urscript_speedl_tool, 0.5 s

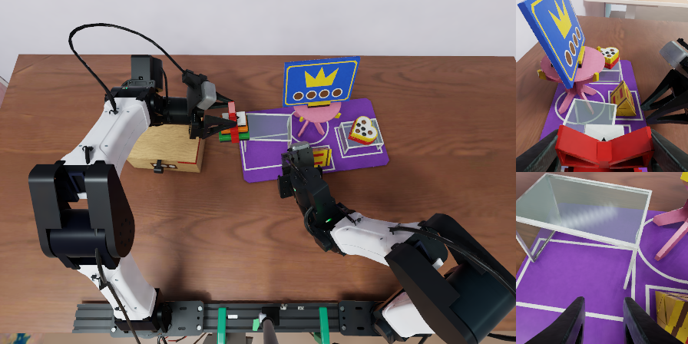R 84 707 293, -24 49 84, 96 2 26, 25. L -57 587 357, 95 27 12, 13 -1 -99, 50. Camera 793, 1 94 35, 100 -1 0

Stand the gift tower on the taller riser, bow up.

speedl(in_tool([-0.010, -0.007, 0.035, -0.26, 0.02, 0.13]), a=5) # right
rq_move(191) # right
speedl(in_tool([0.001, -0.001, 0.001, 0.00, 0.01, 0.01]), a=5) # left
rq_move(233) # left
